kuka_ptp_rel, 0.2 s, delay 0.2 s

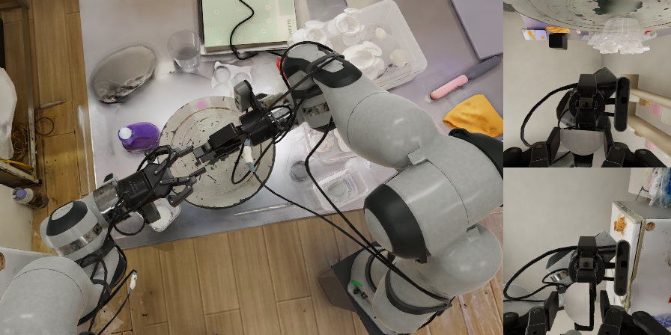R joints 25 7 -26 -142 91 87 -59, 431 -29 284, 0 100 0, 0 0 -100, 50. L joints -1 8 -6 -142 -96 93 -31, 429 -18 278, 1 -100 1, 100 0 -3, 53. Camera 143 -4 1302, 20 -11 -97, -47 -88 0

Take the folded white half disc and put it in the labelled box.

R: PTP_REL {A1 -0.02, A2 -0.03, A3 0.00, A4 0.04, A5 -0.01, A6 0.00, A7 0.06}
R: GRIP(50.4)
L: GRIP(52.3)
